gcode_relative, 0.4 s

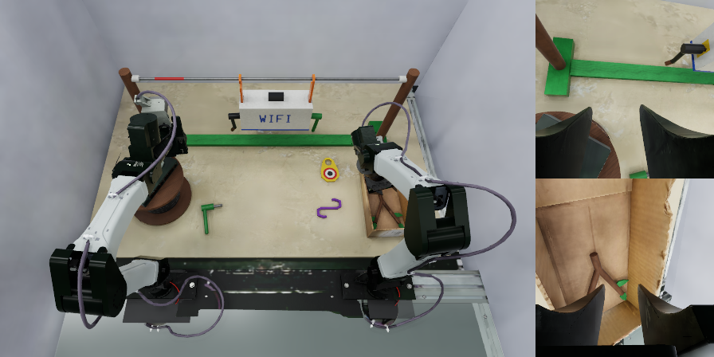R 275 -358 75, 24 -54 -81, 0 -83 55, 37. L 369 269 201, 89 -6 -46, 0 -99 12, 55. Camera -171 11 957, 48 -1 -88, 0 -100 1

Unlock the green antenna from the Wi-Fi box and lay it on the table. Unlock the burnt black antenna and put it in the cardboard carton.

T1 G91 G1 X3.1 Y-1.6 Z37.3 A1.5 B-0.9 C1.7 S36.8
T2 G91 G1 X13.6 Y-32.2 Z-27.7 A-3.0 B4.0 C-10.2 S54.4
